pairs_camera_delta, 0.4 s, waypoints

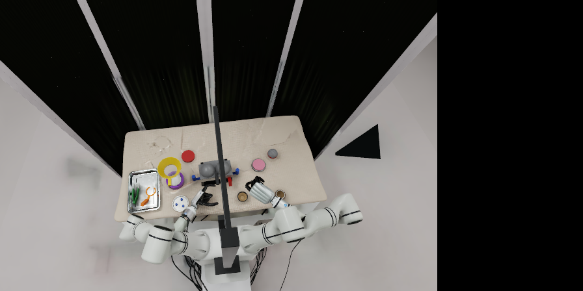R 182 195 1209, -23 -17 96, -92 -28 -27, 37, tips -17 87 123, -34 118 149, -43 76 115, -55 77 96, -72 81 90. L -18 267 1290, 93 -33 -17, -12 -71 69, 100, tips 16 64 143, 27 149 153, 28 82 89, 43 83 79, 60 85 70. Camera 1340, -2 -51 -86

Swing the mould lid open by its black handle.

R: position x=+0 y=+0 z=+0 rotation rx=+0.1 ry=+0.0 rz=-0.1 grip=+6 thumb thumb_x=+0 thumb_y=+0 thumb_z=+0 index index_x=+0 index_y=-1 index_z=+0 | L: position x=+29 y=-22 z=-9 rotation rx=-4.2 ry=+4.9 rz=-4.9 grip=+6 thumb thumb_x=+0 thumb_y=+0 thumb_z=+0 index index_x=+0 index_y=+0 index_z=+0
